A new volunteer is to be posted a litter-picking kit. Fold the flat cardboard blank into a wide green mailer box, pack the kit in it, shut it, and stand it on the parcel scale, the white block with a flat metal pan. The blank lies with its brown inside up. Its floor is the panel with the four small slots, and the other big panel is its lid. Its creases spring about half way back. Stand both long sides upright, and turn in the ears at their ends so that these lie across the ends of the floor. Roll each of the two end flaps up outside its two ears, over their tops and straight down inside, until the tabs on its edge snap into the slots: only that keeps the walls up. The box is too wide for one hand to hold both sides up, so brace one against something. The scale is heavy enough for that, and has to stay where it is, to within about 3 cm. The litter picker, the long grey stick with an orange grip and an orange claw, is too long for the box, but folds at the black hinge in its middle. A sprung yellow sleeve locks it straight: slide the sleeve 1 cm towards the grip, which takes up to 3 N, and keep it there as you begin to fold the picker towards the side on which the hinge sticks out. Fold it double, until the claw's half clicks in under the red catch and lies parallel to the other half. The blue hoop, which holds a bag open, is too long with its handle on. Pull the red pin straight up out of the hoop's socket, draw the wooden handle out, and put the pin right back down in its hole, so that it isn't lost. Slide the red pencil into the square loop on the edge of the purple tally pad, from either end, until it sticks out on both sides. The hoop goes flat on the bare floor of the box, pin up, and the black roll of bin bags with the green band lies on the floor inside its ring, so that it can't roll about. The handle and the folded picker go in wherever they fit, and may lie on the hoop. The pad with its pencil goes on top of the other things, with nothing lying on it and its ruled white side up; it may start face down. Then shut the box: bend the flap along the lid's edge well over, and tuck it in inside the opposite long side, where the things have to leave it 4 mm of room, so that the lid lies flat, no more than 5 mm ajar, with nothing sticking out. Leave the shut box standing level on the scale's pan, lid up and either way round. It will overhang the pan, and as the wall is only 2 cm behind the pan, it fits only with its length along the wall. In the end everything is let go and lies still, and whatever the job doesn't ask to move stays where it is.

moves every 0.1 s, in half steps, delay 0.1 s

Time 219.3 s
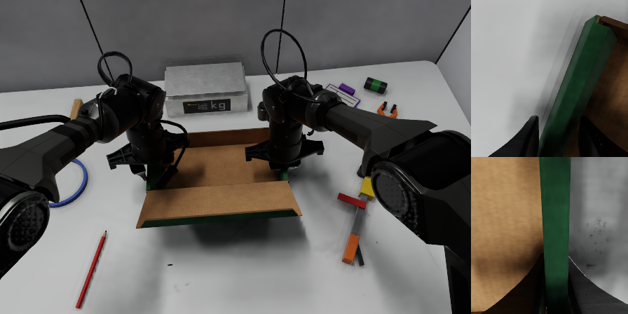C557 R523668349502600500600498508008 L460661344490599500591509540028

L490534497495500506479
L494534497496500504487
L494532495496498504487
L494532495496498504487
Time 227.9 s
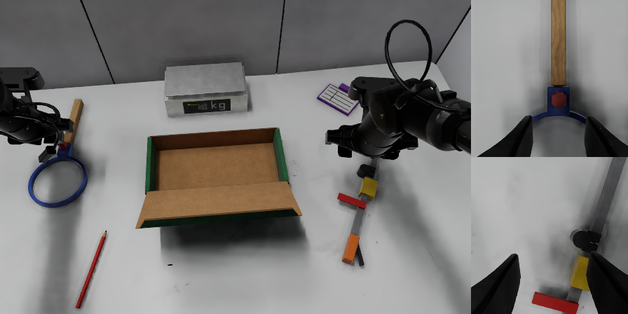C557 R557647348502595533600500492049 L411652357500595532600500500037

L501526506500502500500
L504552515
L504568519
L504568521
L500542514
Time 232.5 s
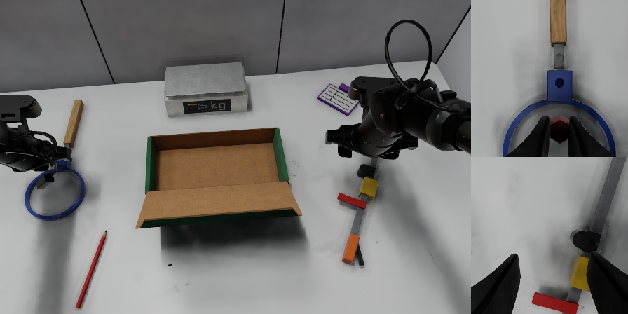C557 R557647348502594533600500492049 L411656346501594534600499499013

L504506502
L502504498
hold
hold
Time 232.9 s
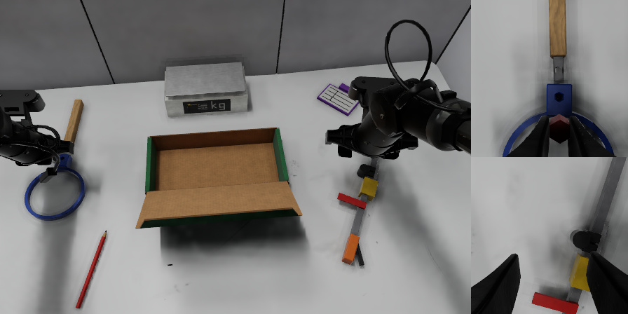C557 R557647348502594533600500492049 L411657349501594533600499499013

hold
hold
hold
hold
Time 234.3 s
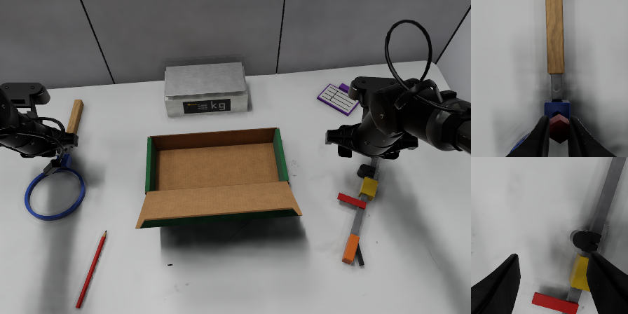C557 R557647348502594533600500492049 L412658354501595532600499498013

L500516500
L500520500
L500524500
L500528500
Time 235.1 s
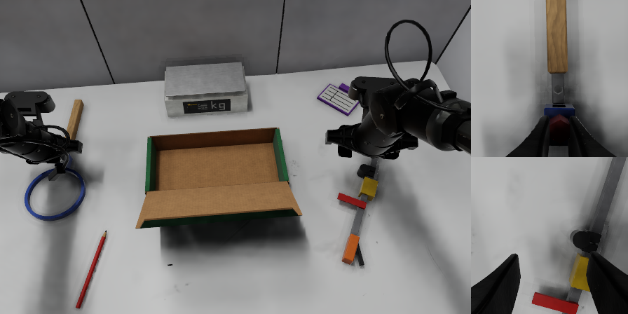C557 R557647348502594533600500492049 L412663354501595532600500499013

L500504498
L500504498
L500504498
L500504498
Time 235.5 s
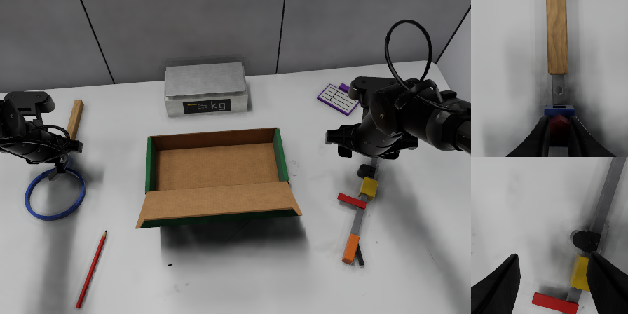C557 R557647348502594533600500492049 L412663354501595532600500499013

L500504498
hold
L500504498
hold
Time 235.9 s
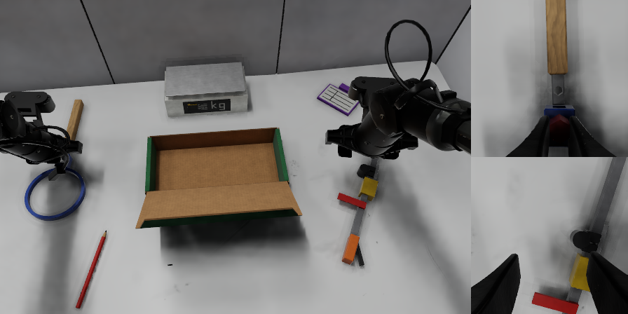C557 R557647348502594533600500492049 L412663354501595533600500498013

L500502498500500500529
L500500498500500500529
L500496500500500500518
L500492504
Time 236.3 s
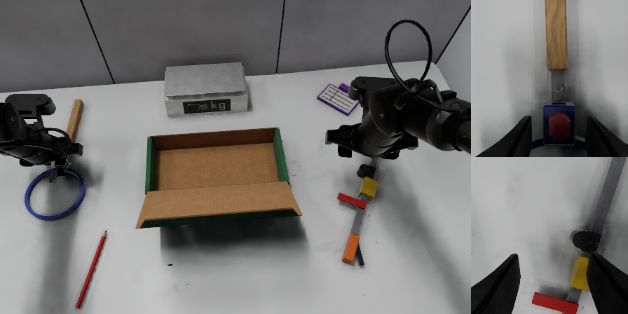C557 R557647348502594533600500492049 L412664353501595532600500498040

L499506506
L499522508
L499520508
L499510506
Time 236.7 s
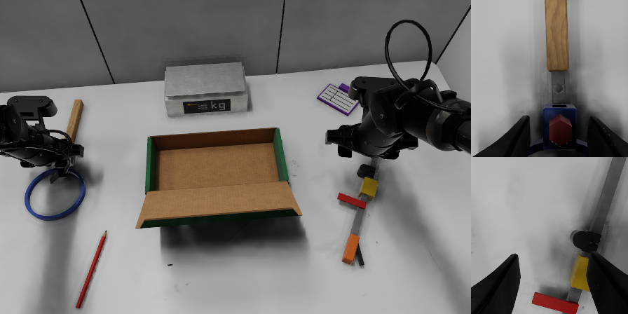C557 R557647348502594533600500492049 L412666354500595532600500498041

L500498504
L500494504
L500494504502500500469
L500494504500500500469
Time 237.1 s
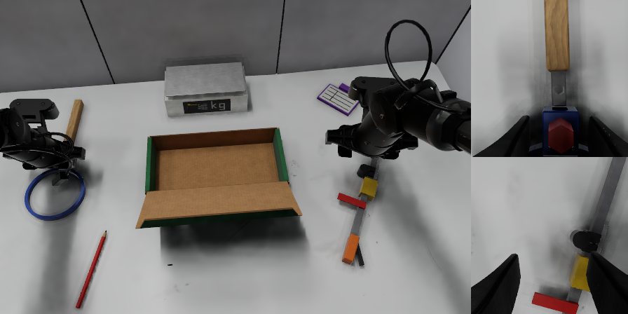C557 R557647348502594533600500492049 L412668354501595532600500498041

L500494504500500500482
L500494504500500500487
L500494502500500500487
L500496500500500500487
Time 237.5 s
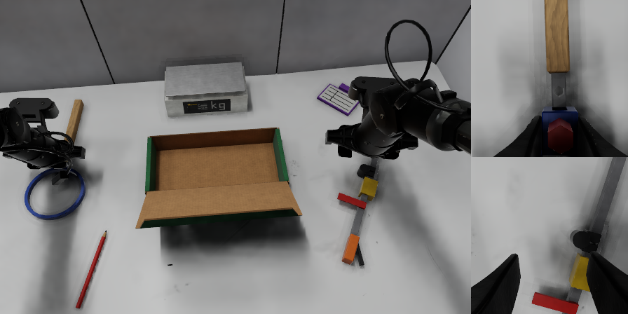C557 R557647348502594533600500492049 L412667354501595532600500498024

hold
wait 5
L500494486
L499490472
L499448474
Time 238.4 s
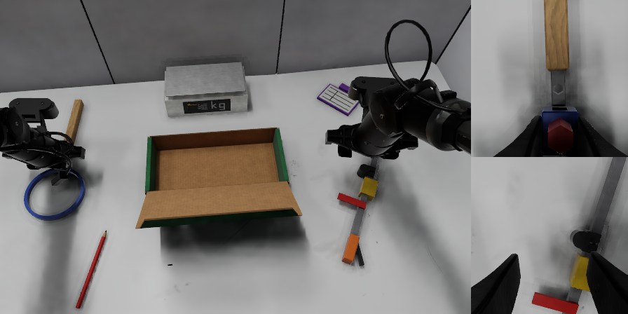C557 R557647348502594533600500492049 L412667353501595532600500498024

L498408486
L515394496502506500490
L528400497500514500490
L571438498500534500490
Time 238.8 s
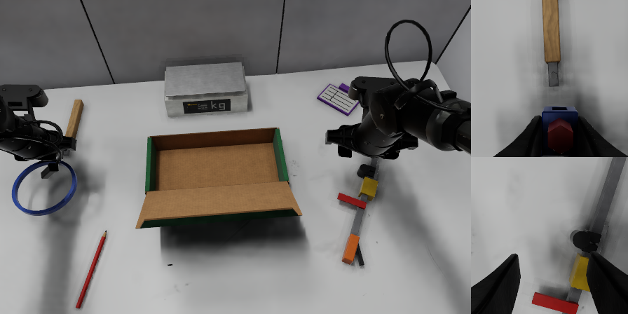C557 R557647348502594533600500492049 L413654351502594533600500496024

L605472495498550502490
L631492498500560502490
L637496499500564500490
L635498501500564500490
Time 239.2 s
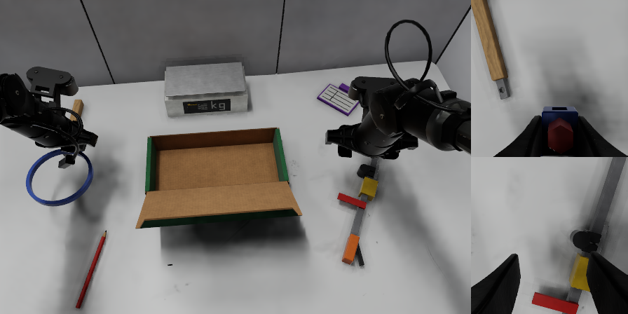C557 R557647348502594533600500492049 L429647351510594531595500470024

L633504499498562500490
L633508497498562502490
L633510497498562502490
L633512501498556500490
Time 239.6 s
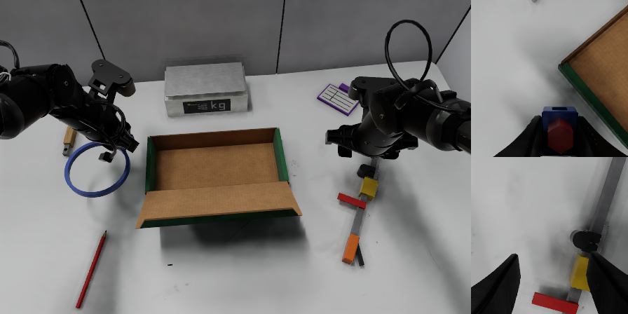C557 R557647348502594533600500492049 L451646352520594527578501438024

L633514503500552500490
L633516503500548498490
L633518503500548500490
L631518500500548500490
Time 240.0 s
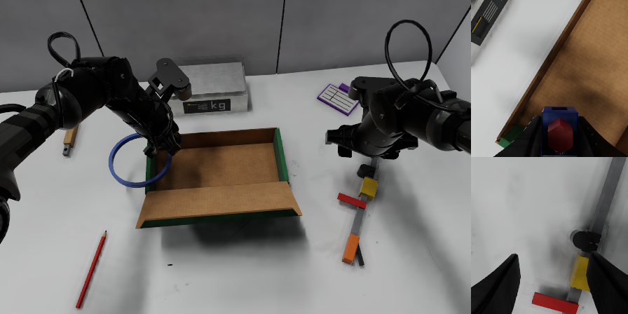C557 R557647348502594533600500492049 L473647354528594521556502417024

L631518500500548500490
L587516497500532500490
L541514492498516500490
L509510495
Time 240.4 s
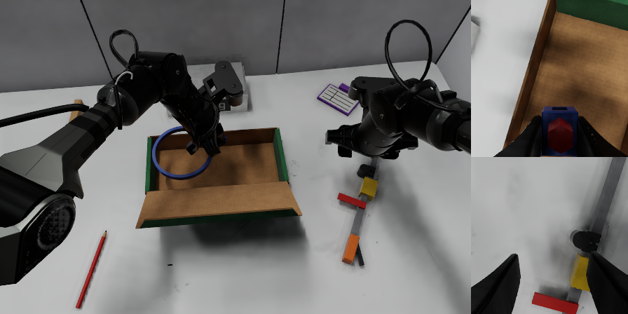C557 R557647348502594533600500492049 L492649355532593515535503406024

L498508500
L498508500
L498510500
L498508500
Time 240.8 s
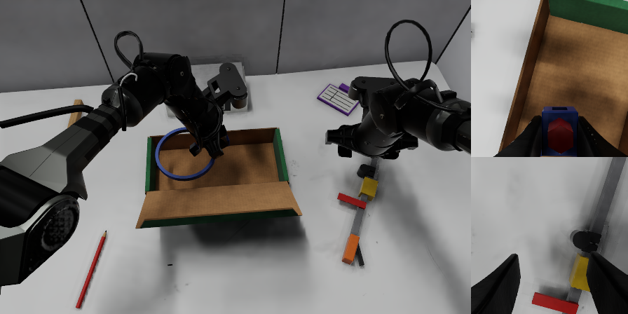C557 R557647348502594533600500492049 L493649354533593515534503406024

L498504500
hold
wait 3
L500506502496500502490
L500512502494500503490
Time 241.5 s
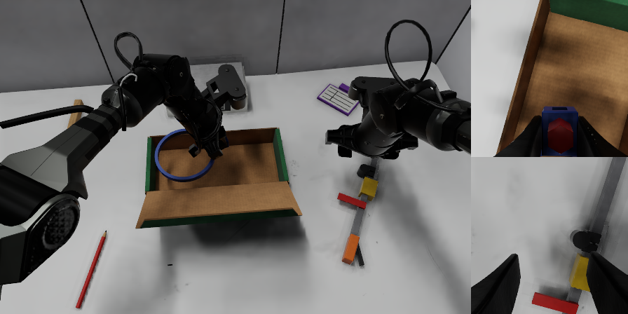C557 R557647348502594533600500492049 L493650354533594514534502406024

L498530500494500503490
L498548500
L498558502
L500564502
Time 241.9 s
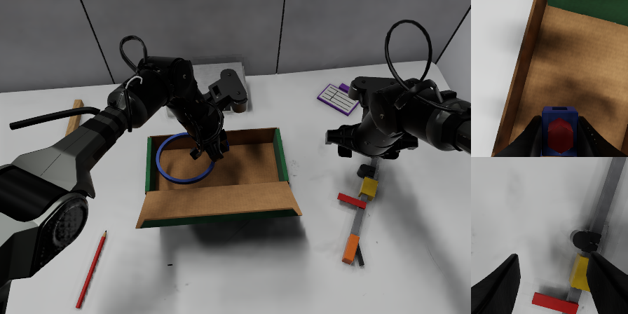C557 R557647348502594533600500492049 L493654354531594510533499406024

L500564504
L500562504
L500542504
L500524502
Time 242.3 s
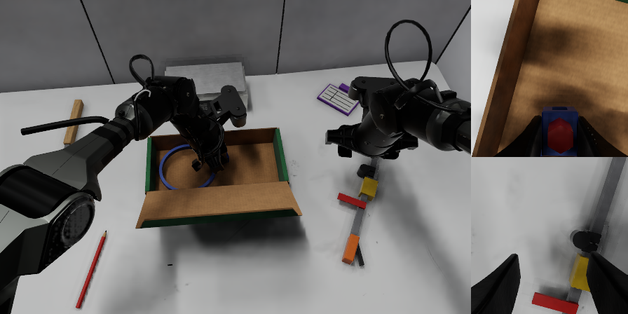C557 R557647348502594533600500492049 L493664354531595510534499406024

L500508502
L500504502
hold
hold
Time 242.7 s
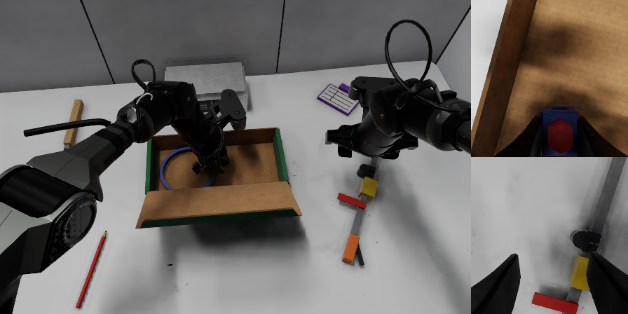C557 R557647348502594533600500492049 L493666354531595510534499406024

hold
hold
hold
hold
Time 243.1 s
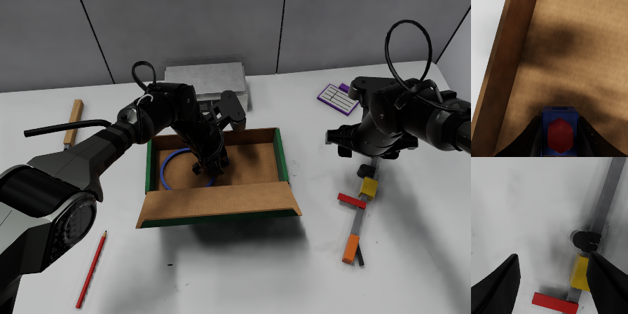C557 R557647348502594533600500492049 L493666354531594511534499406024

hold
L500496502500500500514
L500498502500500500513
L500498500500500500509
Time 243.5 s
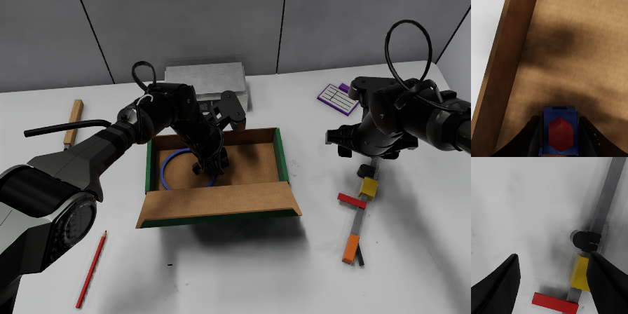C557 R557647348502594533600500492049 L493666354531594511534499406026

hold
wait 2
L496466498
L490436497504500498500
L485412494
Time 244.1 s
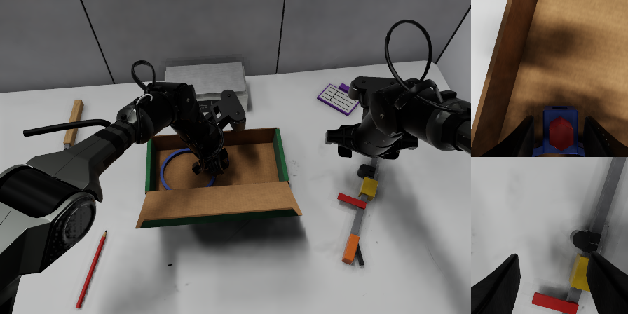C557 R557647348502594533600500492049 L493666354531594511534499406035

L481404492506500499500
L451432489500486502500
L421458487496472504500
L391484488491458507500
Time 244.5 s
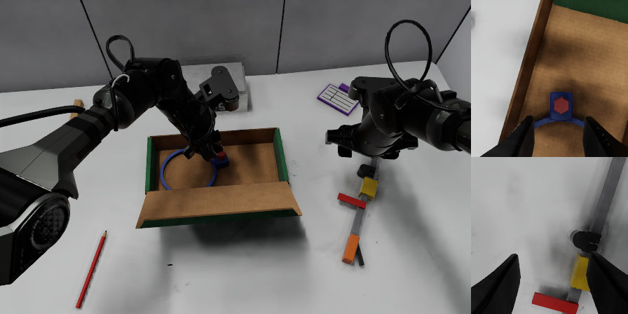C557 R557647348502594533600500492049 L490651354533593515535502406035

L374496492491450509500
L368498495493446509500
L368496495493444509500
L369498498493444507500
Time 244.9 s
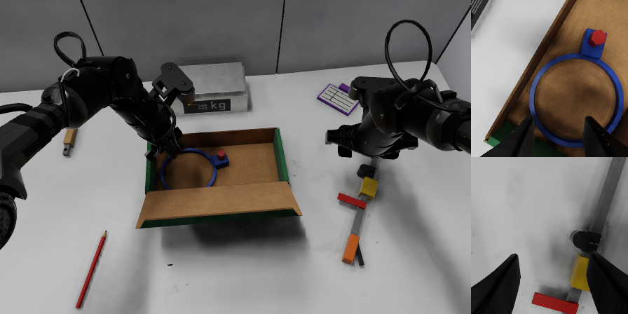C557 R557647348502594533600500492049 L471648352526595517558499418035

L369502498493446507500
L365512503501440510495
L358520509509434513495
L353530516516430516500
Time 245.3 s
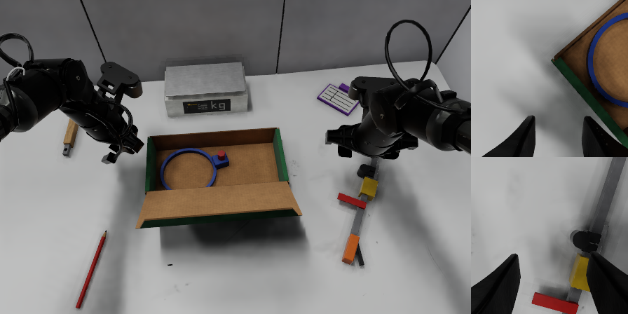C557 R557647348502594533600500492049 L447648351514597521584500445032

L351534520518428518500
L353536522520428518500
L353536522520428518500
L402524515515452512500
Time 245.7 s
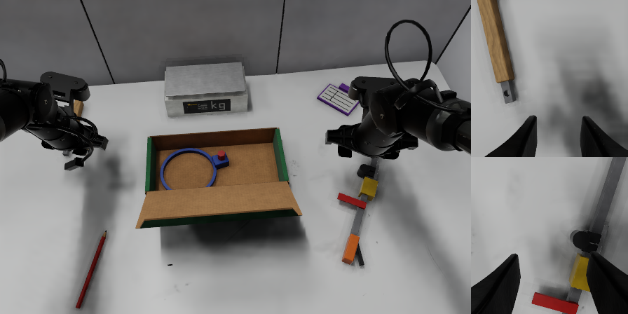C557 R557647348502594533600500492049 L423654354493595531598512484031

L451518507507476507500
L488514501502496504500
L502514498
L502514498
